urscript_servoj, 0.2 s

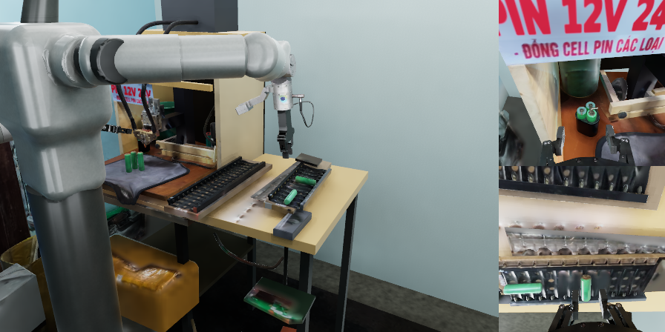R joints 90 36 -101 -66 2 12 76, 537 -281 113, 8 -7 -99, 95 30 6, 27. L joints 44 12 -16 -134 -21 22 2, 364 324 107, 94 7 -34, 7 -100 0, 56. Camera -418 -939 515, 71 60 -36, 65 -76 0
servoj([1.5704, 0.6354, -1.7602, -1.1479, 0.0281, 0.2011, 1.3335]) # right
rq_move(157) # right
servoj([0.7761, 0.2097, -0.2787, -2.3334, -0.3615, 0.3771, 0.0429]) # left
rq_move(51) # left

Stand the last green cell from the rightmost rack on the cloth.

servoj([1.6141, 0.5434, -1.9092, -1.0049, 0.0618, 0.1193, 1.3156]) # right
rq_move(156) # right
